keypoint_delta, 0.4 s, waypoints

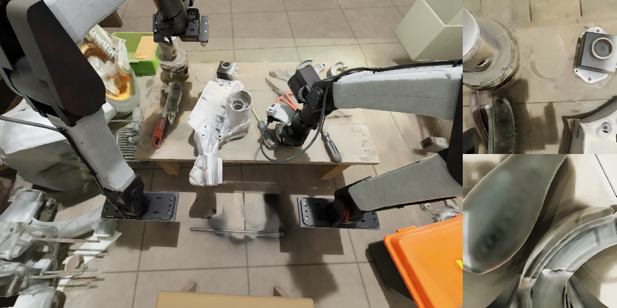R 169 535 307, -18 98 8, 53 3 85, 31. L -136 352 533, 1 89 45, 100 1 -4, 97. Camera 551, -2 90 43, 100 2 0

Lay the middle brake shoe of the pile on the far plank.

R485437558515500544487497489 L500500500505499500496499500
